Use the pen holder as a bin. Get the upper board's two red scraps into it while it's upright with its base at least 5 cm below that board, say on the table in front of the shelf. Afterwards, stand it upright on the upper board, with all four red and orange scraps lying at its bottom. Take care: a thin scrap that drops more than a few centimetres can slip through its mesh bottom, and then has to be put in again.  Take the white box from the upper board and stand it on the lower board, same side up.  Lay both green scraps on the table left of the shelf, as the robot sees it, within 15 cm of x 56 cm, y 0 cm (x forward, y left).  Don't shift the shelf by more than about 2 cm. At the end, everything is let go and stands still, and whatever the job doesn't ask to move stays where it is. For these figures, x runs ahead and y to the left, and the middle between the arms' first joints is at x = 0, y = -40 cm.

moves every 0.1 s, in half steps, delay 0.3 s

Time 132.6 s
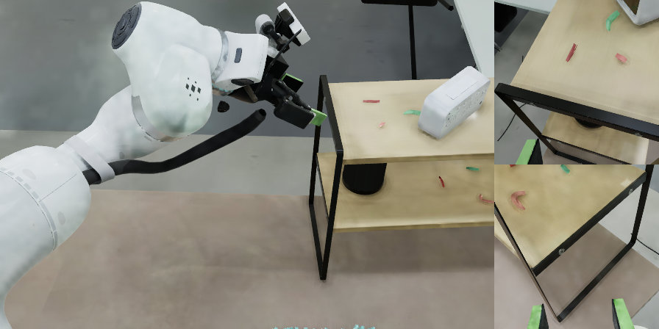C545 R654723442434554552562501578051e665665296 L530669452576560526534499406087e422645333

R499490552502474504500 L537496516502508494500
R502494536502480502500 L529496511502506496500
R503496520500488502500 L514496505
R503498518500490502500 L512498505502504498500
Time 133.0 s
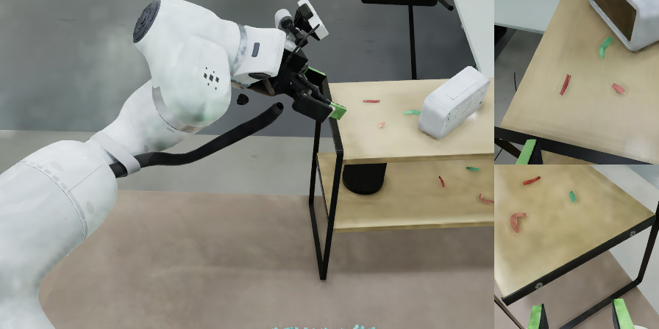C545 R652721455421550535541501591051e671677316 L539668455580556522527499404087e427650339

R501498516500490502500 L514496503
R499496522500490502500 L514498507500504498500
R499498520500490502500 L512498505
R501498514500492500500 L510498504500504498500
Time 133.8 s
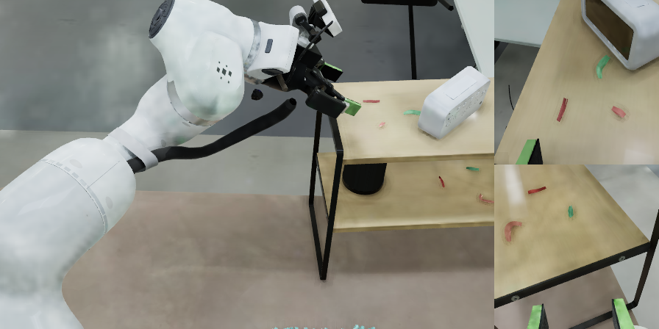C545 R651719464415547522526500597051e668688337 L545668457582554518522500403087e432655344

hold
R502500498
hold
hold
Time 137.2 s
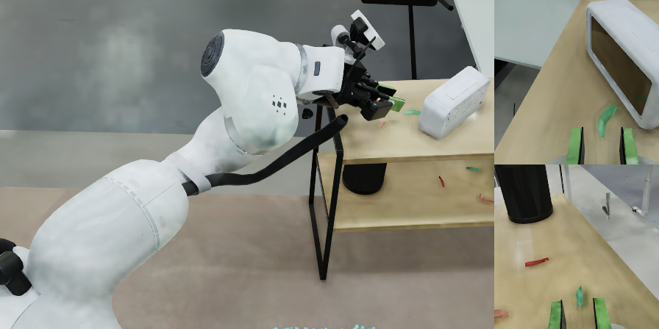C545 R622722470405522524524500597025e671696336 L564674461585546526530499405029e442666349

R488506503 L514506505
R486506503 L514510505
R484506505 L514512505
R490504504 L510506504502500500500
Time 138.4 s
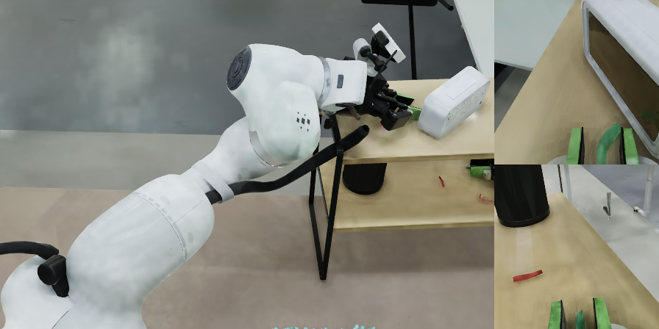C545 R611726473405522524525500597025e670696338 L574681464585545528531500405029e449677354

R500504500500500500480 L500510498500500502475
R500504498500500500490 L502510496500502502485
R500504498500500500495 L502512496500502502490
R500504498500500500495 L502510496498500502490
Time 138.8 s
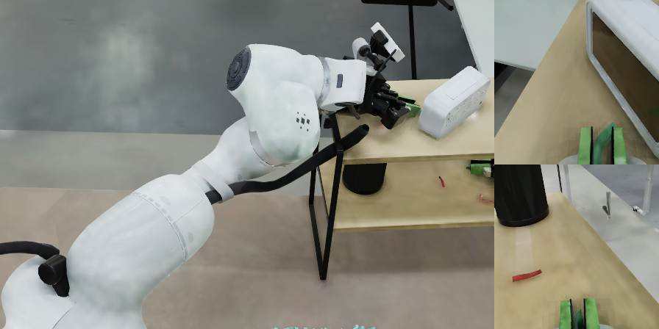C545 R612726473406522524525500597006e670696338 L573681464585545528531500405010e449677354

R498504498 L500510498498500500490
R498504498 L500510498
R498504498 L500510498
R500504500 L500510498
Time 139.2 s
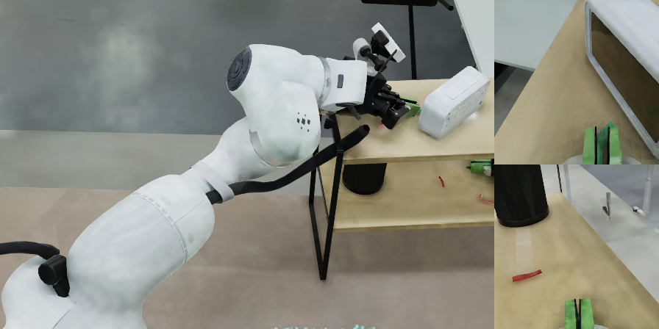C545 R612726473405522524525500597005e670696338 L573681464585545528531500405010e449677354

R500504500 L500510498
R500504500 L500510498
R500504500 L500510498
R500504500 L500510498
R524492493 L490486494
R549478486 L480464491
R571472480 L467448490
R569472481 L461456490
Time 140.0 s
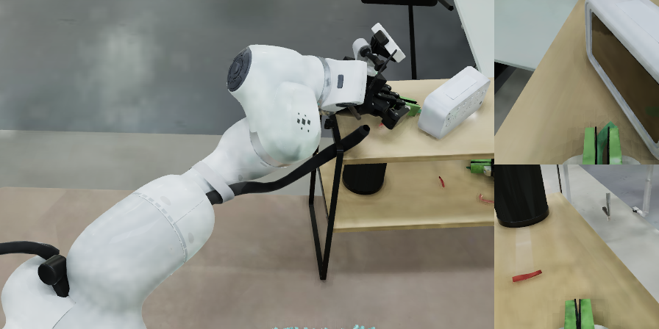C545 R612726473406522524525500597005e671696337 L573681464585545528531500405010e448675354

R559482485 L458474494
R561484487 L454480492
R567484483 L452488492500500500490
R567486481 L452498494500498500490
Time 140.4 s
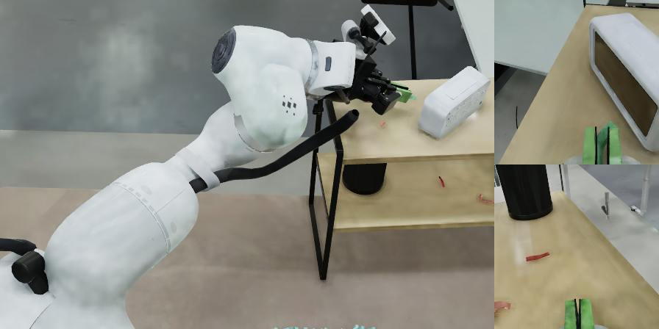C545 R625722469406522524525500597005e672696335 L567672463585545528531500405010e444669351

R554488467498504496496 L454504496
R546488456496510492496 L452502494
R529488439495514488496 L450500494500500500490
R515490431495518486496 L450500494
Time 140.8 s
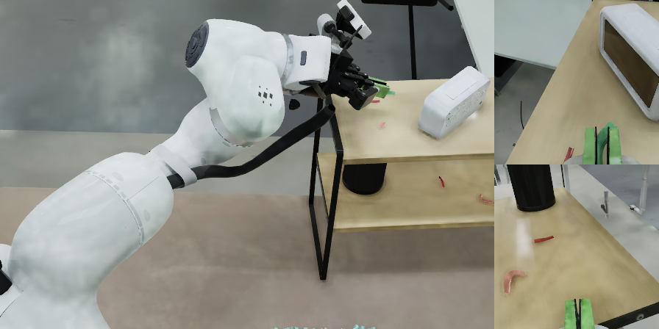C545 R640720465406523525526501597005e674695329 L556670462584546529533500406009e437660347

R505494432493520488496 L454502492500498500490
R505494430493520488496e499448390 L454502494
R507492430495520486496e491452394 L452500494
R505496430495520486497 L452500494500498500491
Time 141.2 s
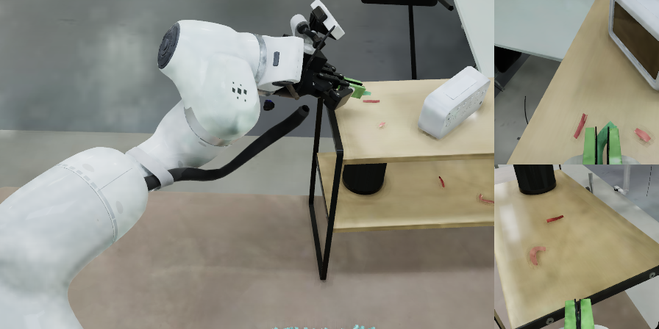C545 R645719454411531533536501593005e676687315 L547670462584546530534500406009e432654343

R491500432493520486496 L452502492
R481498435493520486496 L454504492
R458500452493516488496 L454508494
R442504463494512490496 L454510494500498500491
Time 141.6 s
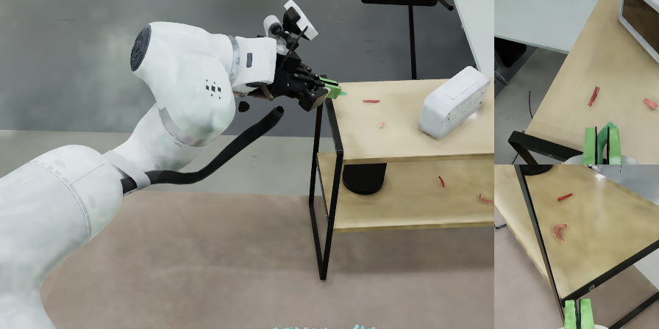C545 R647718439420541544549501587005e673676294 L537670462583546531535500406009e426650339

R433506483496508494496 L454510492
R433506491496506494496 L454512494
R434508495496504496496 L454516496500500500491
R434508495496504496496 L456516494
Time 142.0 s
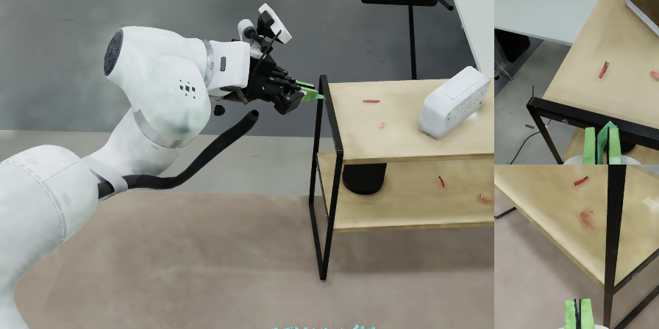C545 R636720429429550549557501582005e665667281 L526671461582547533537500407009e421646335

R432508495498504496496 L458518492500498500491
R434506493496504494496 L458522492
R434506495496504494496 L458526494
R434506495496504496496 L460526496500498498491
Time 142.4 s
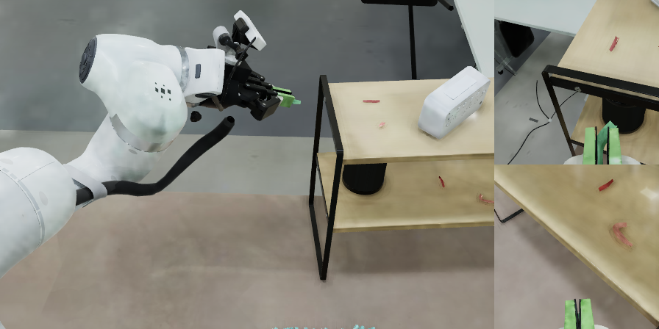C545 R624721428431553549559501581005e662663280 L518674461582547533538500407009e417644332

R432508495496506496497 L462526494
R434510495496506496497 L464526494
R434508495496504494496 L464528496500498500491
R434508495498504496497 L462530496
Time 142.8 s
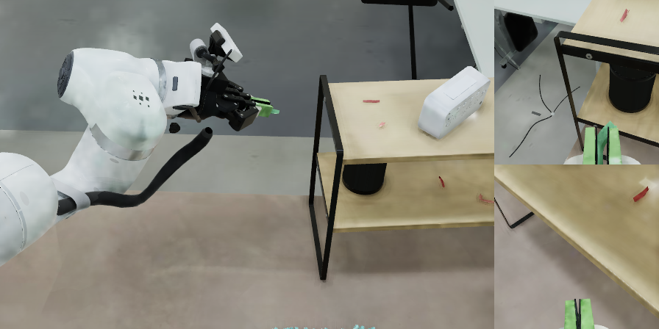C545 R609723427434557549560502580005e658659281 L509680461581547535539500408009e413642330

R434506497496504496497 L464530494
R432508497496504496497 L464528494
R432508497496504494497 L464530494500498500491
R432508497498504496496 L464528494
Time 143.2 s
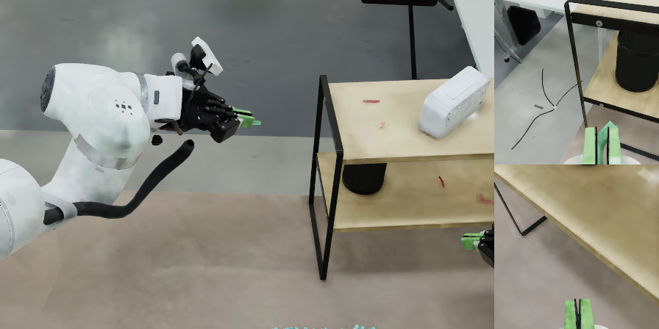C545 R595725425437560549562502578005e654655283 L501686461580548536541500409009e411641328

R432510495496504496497 L464528494
R432508497496504496496 L464528496502498500491
R432508497496506494496 L464530496
R432508497496506496496 L466528494
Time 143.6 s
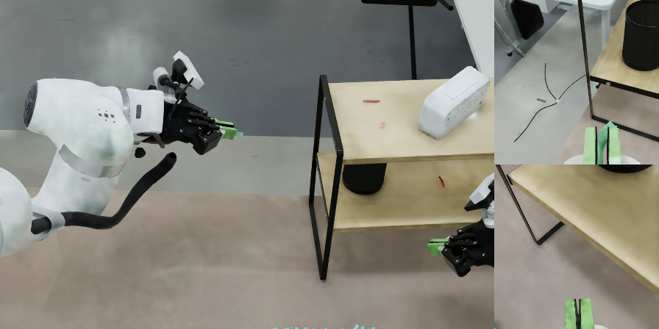C545 R579728424440564548564502577005e648650289 L492693460580548537542500409009e409640326

R432508495496504496496 L464528496500498498491
R432508497496504496496 L462528496
R432508497496504496496 L464530494
R430508497498504496496 L464530494500500500491
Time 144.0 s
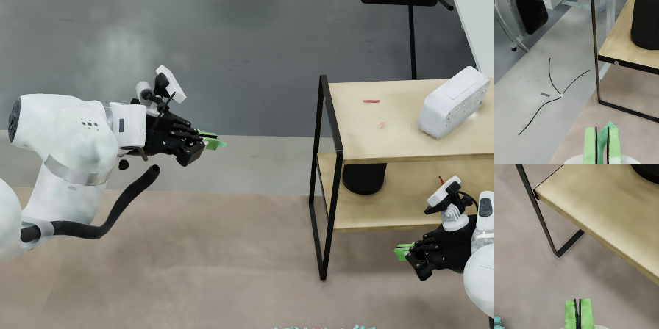C545 R565730422444568548566502575005e641645295 L485699461579548538544500410009e407640325

R432506497498504496496 L464528494
R432508497496504494496 L466526494500498500491
R430508497496504494496 L464528496
R430506499496504496497 L466528496
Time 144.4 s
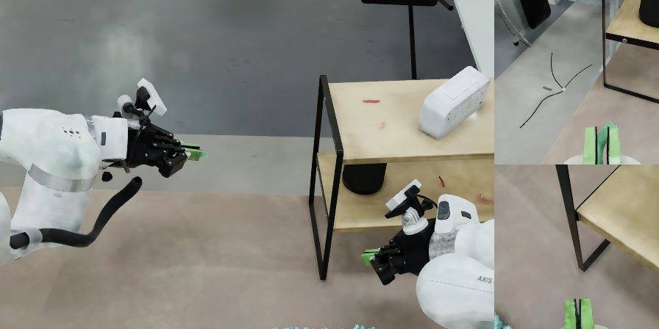C545 R550732421447570547568502573005e631641301 L477706460578549539544500410009e405640325

R430508497496504496497 L464528496502498498491
R430508497496504496497 L464530496
R430508499496504496497 L466530496
R430510499498504496497 L466528496500498500491
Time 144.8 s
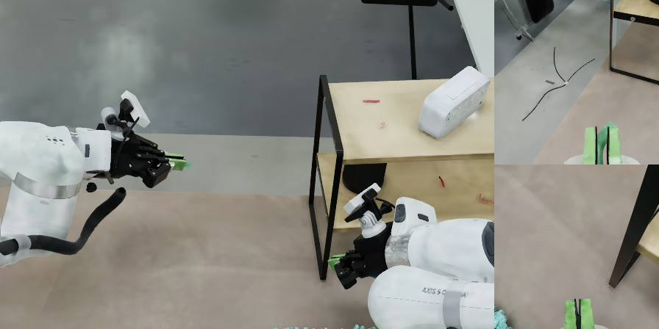C545 R536734420451574546569502572005e619638305 L469712460578549540546499411009e404639325

R430510501498504496497 L464528498
R430510499498504498497 L468530496
R430510503496504498497 L466530498
R430510505 L464530500500498500491
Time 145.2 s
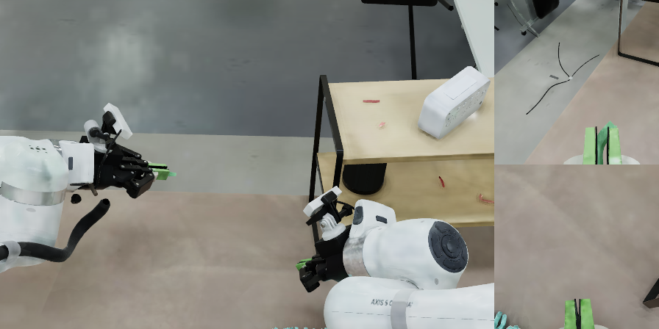C545 R522736419454576545571501570005e606637308 L461718459577549541548500412009e403640326

R428512506496502496497 L464530498
R428514506 L466528498
R430514507498502496497 L466530498502498498491
R430512509 L466530500
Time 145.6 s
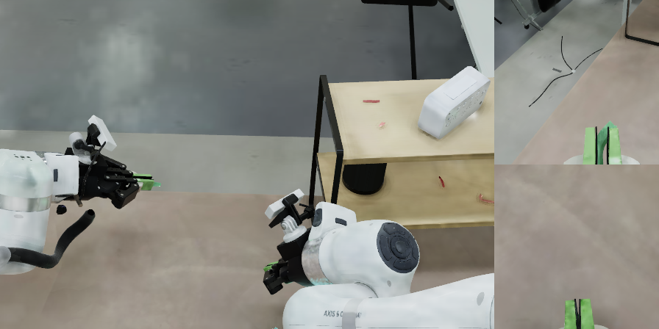C545 R507739419456578545572501569005e593638311 L453725459576550542549499413009e402640327

R426514508498502498497 L468530498
R428514508496502498497 L464528498500498500491
R430514507 L464530498
R430514507498502498497 L468530498
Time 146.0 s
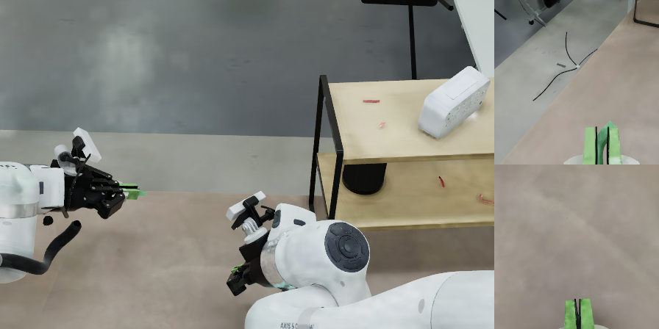C545 R493742421458579544573500568005e581641314 L446731459576549543550500413009e402640329

R428516508498504498497 L466530500
R426514506 L464530500502498500491
R428514510498502498497e453530514 L466528498
R432514509496502496497e455530516 L468530498
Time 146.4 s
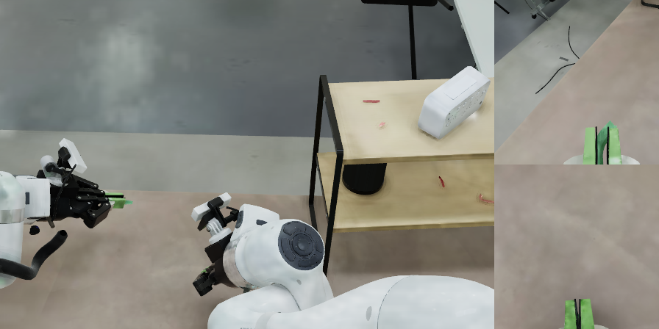C545 R481745422460580543574501568005e571645316 L439737459575550544551499414009e401641331

R430514509 L464530498500498500491
R426514508496502498497 L464530500
R426516506 L468528500
R428514508498502498497 L466530500502498498491
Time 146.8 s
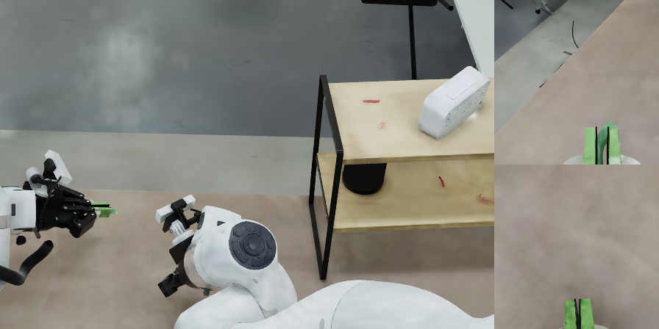C545 R465748424462582543574500567005e559652318 L430744459574550545552500415009e401643335

R428514506498502498497 L464528500
R428514506496502496497 L468526500
R428516510 L466528500500498500491
R430514511 L464530502
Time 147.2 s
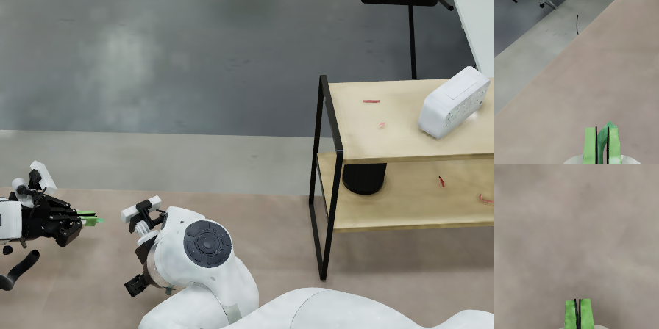C545 R453751425463583542575500566005e551659319 L423750459573550546553500415009e400644338

R433522513498502498497 L466530500
R435526517 L468528500
R459516514 L480516501
R471516517 L488512503502500500494
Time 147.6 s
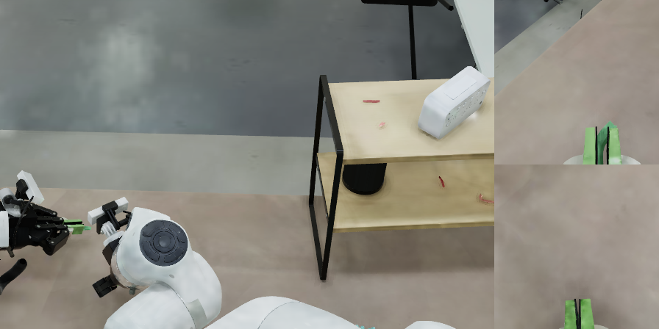C545 R437755426465584541576500565005e541671322 L415757458572551547554500416009e399646343

R477518515 L488514501
R471524519 L484520501
R500500500 L500500500
R500500500 L500500500
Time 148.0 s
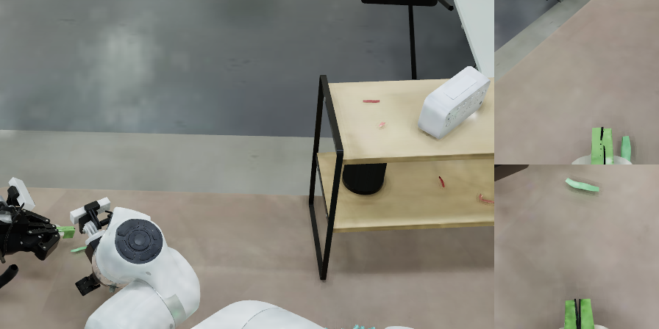C545 R431758430466585541576499565005e537678326 L411760458572551547554500416000e399648345

R500498494
R490514502 L496506496
R494508500
R494496496
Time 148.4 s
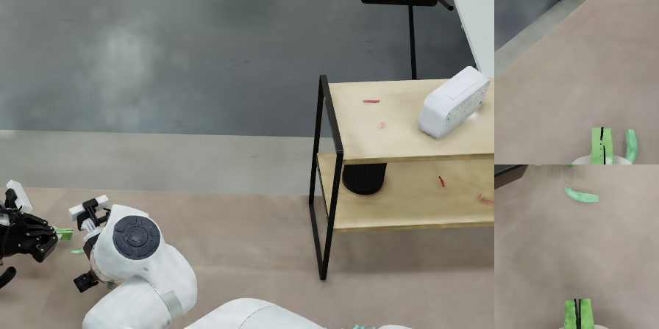C545 R430759432466585541576500565005e537681327 L410761458572551547554500416000e399648347

R496498494
R496504494
R498502496
R498502496
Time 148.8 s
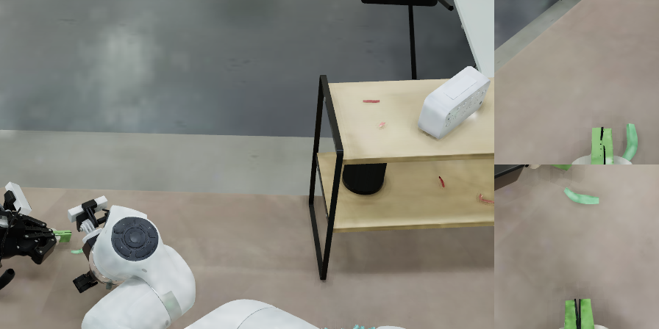C545 R430760432466585541576499565005e536683328 L409762458572551547554500416000e398649347

R498502496
R496500496
R496500496
R496500498
L504500496491500514524
L508498494481502529524
L512492491476504537521
L508494492478502535512
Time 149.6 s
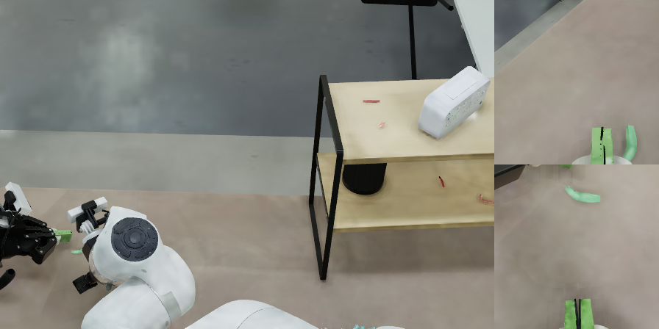C545 R430760432466585541576500565005e536683328 L410762458572552547554500416001e399648346

L502502490478502533500
L506498492480502533500
L504494492478502535500
L502496490478502535500
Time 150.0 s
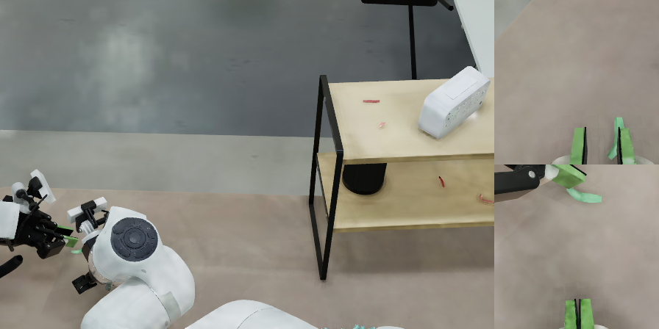C545 R429761432466585540576500565005e536683328 L412761455555576534552501415024e402645340

L504494490478502535500
L504496492480502535500
L500496496487502521500
L496498500494500506500
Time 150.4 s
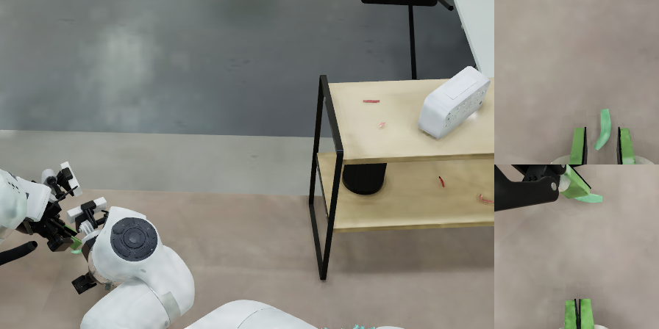C545 R429761432466585540576500565005e536683328 L414761453535591520550500414024e405644338

L488504503
L498502502
hold
hold
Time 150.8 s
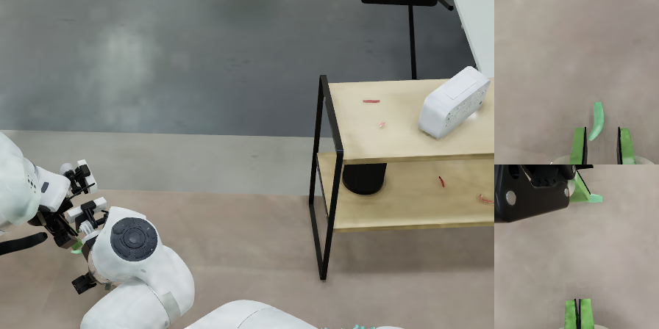C545 R429761432466585540576500565005e536683328 L413760452527595515550500413024e406644338

hold
hold
hold
hold
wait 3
